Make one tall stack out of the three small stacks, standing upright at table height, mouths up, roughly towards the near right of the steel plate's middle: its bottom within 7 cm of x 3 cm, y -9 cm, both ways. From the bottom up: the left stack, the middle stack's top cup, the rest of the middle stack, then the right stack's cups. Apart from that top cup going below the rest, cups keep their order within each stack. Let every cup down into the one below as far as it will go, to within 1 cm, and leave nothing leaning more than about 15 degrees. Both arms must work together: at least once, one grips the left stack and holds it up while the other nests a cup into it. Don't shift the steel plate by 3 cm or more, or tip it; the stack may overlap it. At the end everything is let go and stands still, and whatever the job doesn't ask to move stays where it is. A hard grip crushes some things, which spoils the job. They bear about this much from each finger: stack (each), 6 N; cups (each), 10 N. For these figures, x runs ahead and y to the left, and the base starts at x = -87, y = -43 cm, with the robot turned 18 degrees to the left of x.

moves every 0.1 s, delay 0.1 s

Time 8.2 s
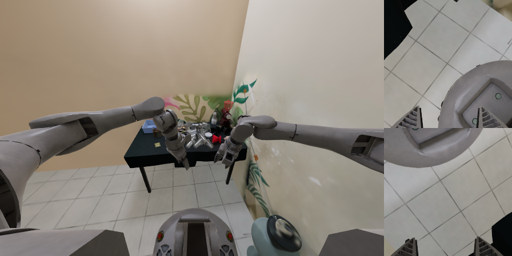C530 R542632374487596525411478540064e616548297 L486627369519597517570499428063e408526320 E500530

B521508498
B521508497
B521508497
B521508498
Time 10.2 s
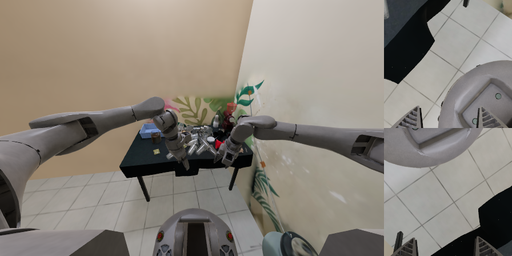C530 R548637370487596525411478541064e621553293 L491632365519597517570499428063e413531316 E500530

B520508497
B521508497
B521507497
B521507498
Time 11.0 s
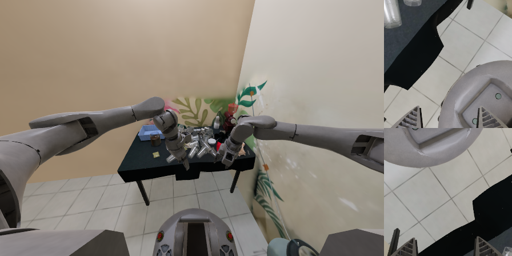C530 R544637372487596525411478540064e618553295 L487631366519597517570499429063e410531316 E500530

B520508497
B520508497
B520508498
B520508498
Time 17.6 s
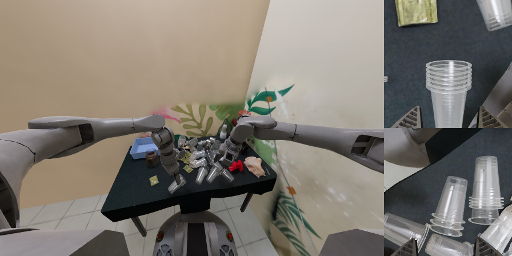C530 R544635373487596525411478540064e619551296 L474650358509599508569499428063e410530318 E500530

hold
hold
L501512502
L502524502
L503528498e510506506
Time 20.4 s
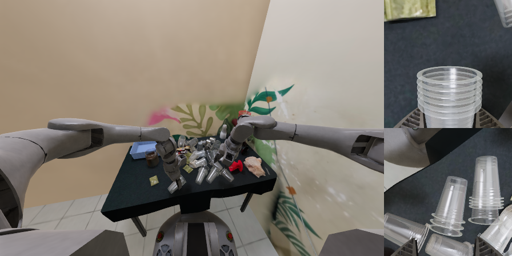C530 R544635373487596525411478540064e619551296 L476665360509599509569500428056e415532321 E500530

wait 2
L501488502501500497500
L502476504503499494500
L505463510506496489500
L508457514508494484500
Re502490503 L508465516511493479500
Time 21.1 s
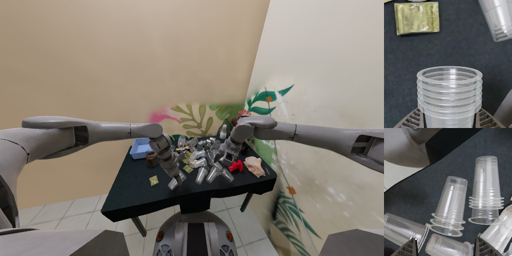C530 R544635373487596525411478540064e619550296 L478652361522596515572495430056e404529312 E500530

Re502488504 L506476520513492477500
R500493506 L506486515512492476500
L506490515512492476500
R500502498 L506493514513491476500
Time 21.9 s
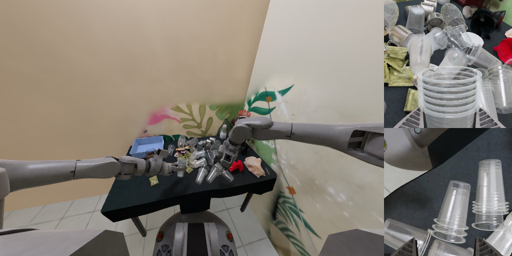C530 R541638374490597522411481542064e613548303 L483641376567550555574467441056e386540287 E500530

R457524523496503491500 L509497511513493476500
R455527518495502492500 L510498508512494478500
R460526514495501492500e436499535 L509499507510494481500
R470520509496501494500e450492526 L509499504508496486500
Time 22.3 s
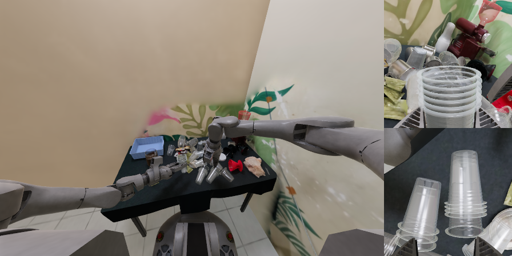C530 R528647381501599516412493546064e595551316 L485640381571521567568457441056e391555289 E500530

R476505516499501496500 L507499501506498489500
R489502510 L505499500503499494500
R498502502 L503500498
R502502499 L501498499
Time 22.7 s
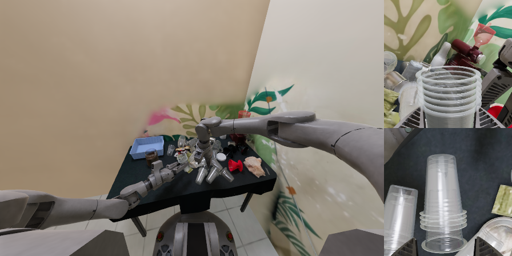C530 R519651385505599514412498548064e581550323 L487641382571508570565452440056e398566289 E500530

R503502498 L500498499
R503502498 L500498499
R503502498 L500498500
L501498500
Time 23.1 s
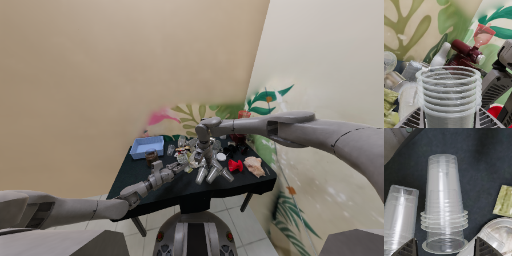C530 R520651385506599514412499548064e581550323 L487641382571508570565452440056e398566289 E500530

hold
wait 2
R501508502500498501500
R501516504500497502500
R502518504
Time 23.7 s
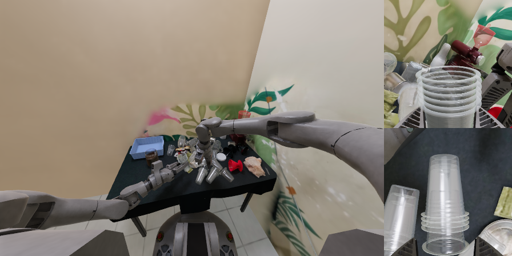C530 R520653385505599514411498546064e581550323 L487640382571507571565453440056e398566289 E500530

R502517502e495497503
R500515502e494494504
R498507508
R498508506
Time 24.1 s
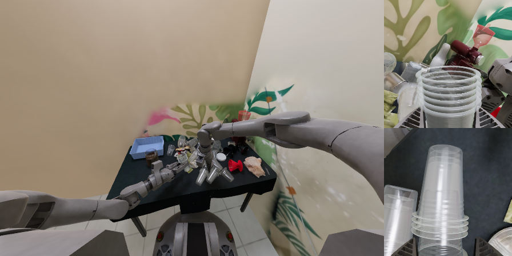C530 R521659385504599513411498545064e580550323 L487640382571507570565453440056e398566289 E500530

R499511502
R500511500
R500509500e495497502
R500506501e496495503
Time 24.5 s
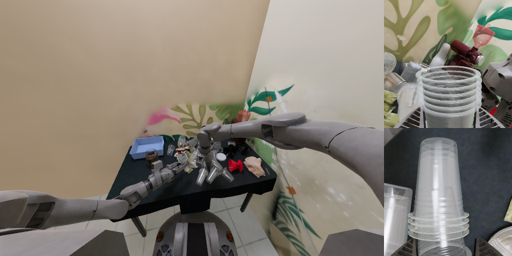C530 R521663386504599513411498545064e578551323 L487640382571507570565453440056e398566289 E500530

R497498506
R498498504
hold
hold
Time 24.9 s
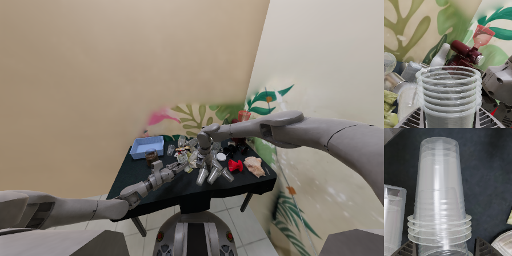C530 R521664386504599513411498545064e578550323 L487640382571507570565453440056e398566289 E500530

hold
R500500501500500500507
R500500501500500500507
hold
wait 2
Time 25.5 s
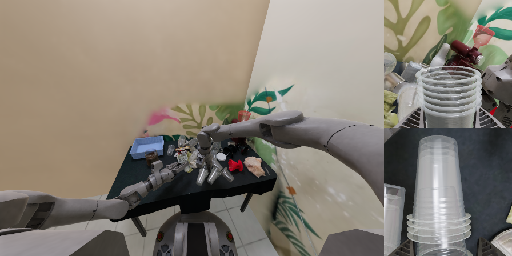C530 R521664387504599513411498545070e578550323 L487640382571507570565453440056e398566289 E500530

hold
R501501496
R503501492
R504500496
R503499501
R502500502
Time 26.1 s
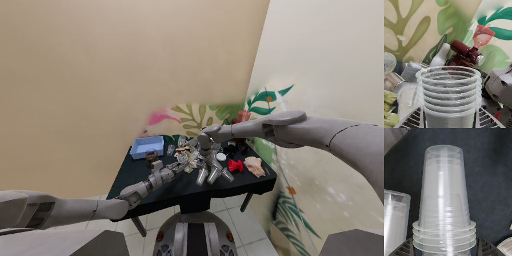C530 R521664384504599513410498545070e579550323 L487640382571507570565453440056e398566289 E500530

R502500502
R502500502
R501500502
hold
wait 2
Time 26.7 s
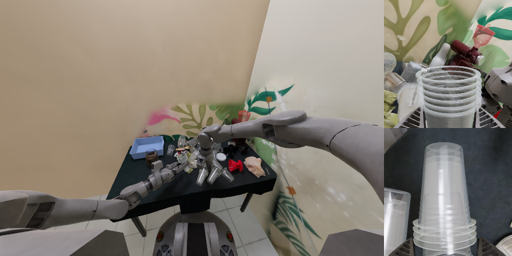C530 R522664385504599513411498545070e579550323 L487640382571507570565453440056e398566289 E500530

hold
R500500500499500500486
R500500500499500500486
R499501498499500500494
R499500497
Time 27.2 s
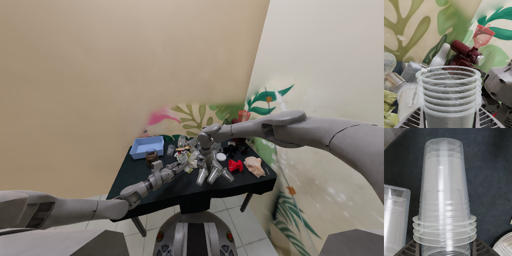C530 R522664385505599513411498545057e579550323 L487640382571507570565453440056e398566289 E500530

R499500498
hold
hold
hold
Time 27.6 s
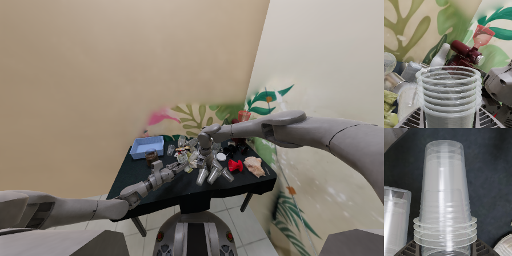C530 R522664385505599513411498545057e579549323 L487640382571507570565453440056e398566289 E500530

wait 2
R499495498507500498500
R498489495515499496500
R500483497519499496500
R500481499520498497500
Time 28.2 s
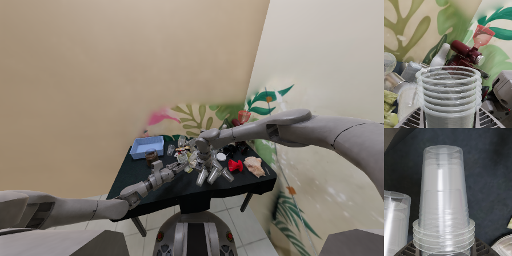C530 R521662383508596526410496543057e583548322 L487640382571507570565453440056e398566289 E500530

R501481502520497500500e515486499
R501480503520496502500e515487498
R502477513522493506500
R503481514520491509500
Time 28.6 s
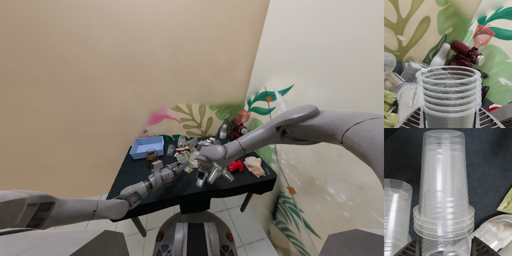C530 R521655383505585553407484534057e591544321 L487640382571507570565453440056e398566289 E500530

R509482517518489511500
R511480522517487513500
R499468515514483507500
R483457507512480501500
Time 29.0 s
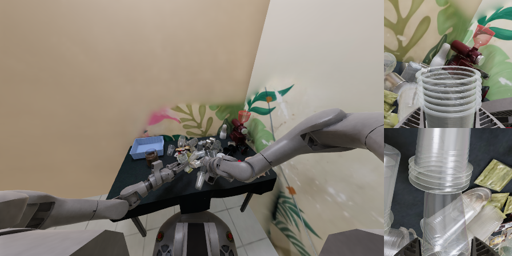C530 R522648388481568570407464509057e605542313 L487640382571507570565453440056e398566289 E500530

R464447500511477497500
R459444495510477494500
R454442494510476493500
R453442494511476492500
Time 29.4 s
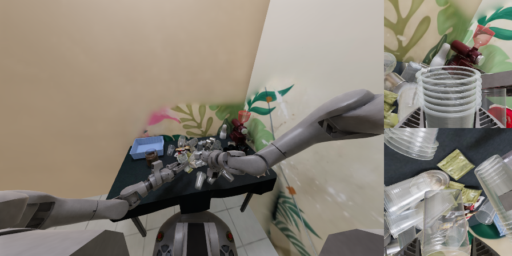C530 R509630386461560570408469475057e609528313 L487640382571507570565453440056e398566289 E500530

R454443493511476492500
R454444492511475492500
R455463501512477494500
R455482510512479496500
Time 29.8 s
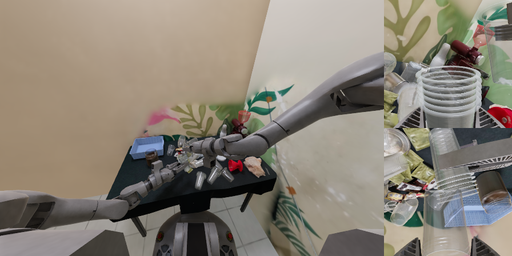C530 R491609383444555562420485442057e606513315 L487640382571507570565453440056e398566289 E500530

R465503515510485498500
R474517516508489500500e485527512
R482518511505493502500e490526508
R489515507502496501500
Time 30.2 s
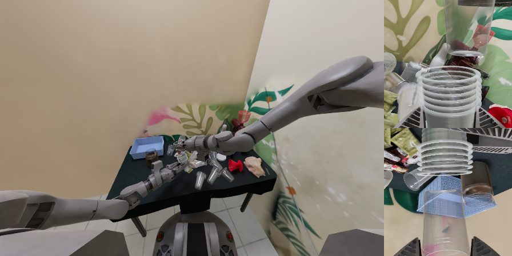C530 R478611390433548556434496425057e599516320 L487640382571507570565453440056e398566289 E500530

R493507502
R497501500
R497498499
R498498499
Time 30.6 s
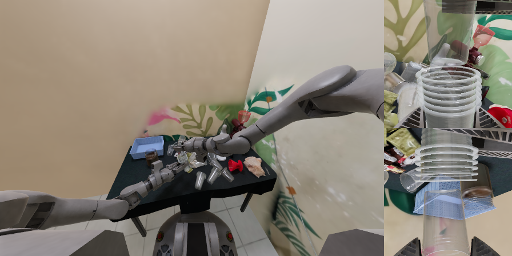C530 R477613391432548556435496424057e597519321 L487640382571507570565453440056e398566289 E500530

R498498499
R498498500
R498498500
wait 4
R501507498495501498500
R502514497490502496500
R507521495494501496500
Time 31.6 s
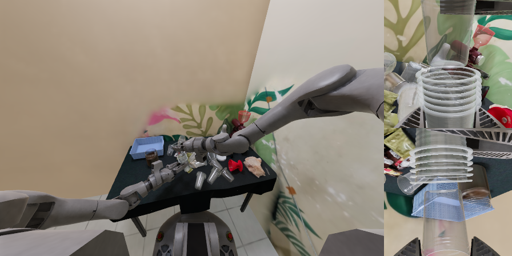C530 R476615390433551554435493424057e596519321 L487640382571507570565453440056e398566289 E500530

R510524493
R512528491
R511525492
R510519495
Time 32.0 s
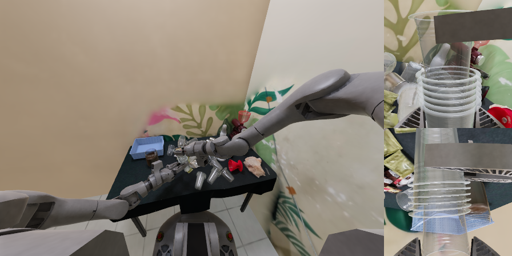C530 R478622387433553552435493424057e596521322 L487640382571507570565453440056e398566289 E500530

R508515497
R506509499
R505506500
R504503501
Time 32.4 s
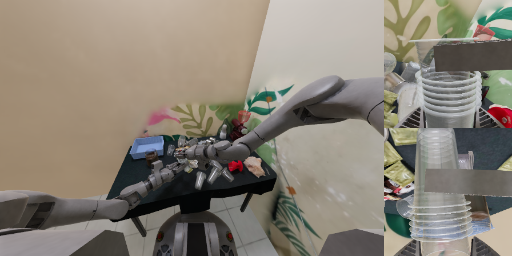C530 R480626386433554552435492425057e597524321 L487640382571507570565453440056e398566289 E500530

R504503501
R504503500
R504503500
R503502500
R502501500
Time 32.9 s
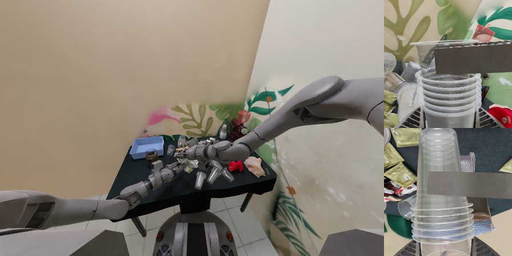C530 R480627386434554552434493425057e597524321 L487640382571507570565453440056e398566289 E500530

hold
hold
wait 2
R500500501500500500524
R500500500500500500524
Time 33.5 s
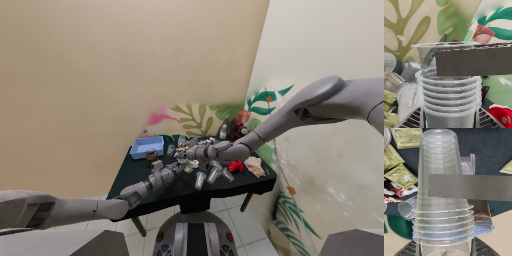C530 R481627386434554552434492425062e597524321 L487640382571507570565453440056e398566289 E500530

R500500500500500500512
hold
hold
hold
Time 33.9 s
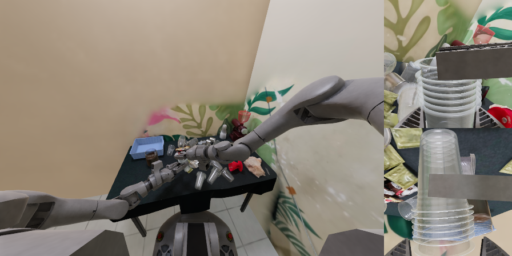C530 R481627386434554552434492425079e597523321 L487640382571507570565453440056e398566289 E500530

R508494494499501500500
R516487487
R526480480497505499500
R533476476494509499500
R530488479489515497500
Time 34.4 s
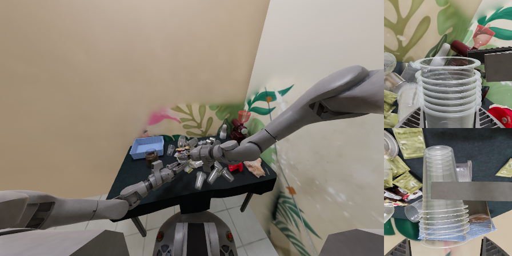C530 R489622379437557553430490429079e602518318 L487640382571507570565453440056e398566289 E500530

R525501484486520496500
R516509485485520496486
R514514486484521496486
R512518485484521496494
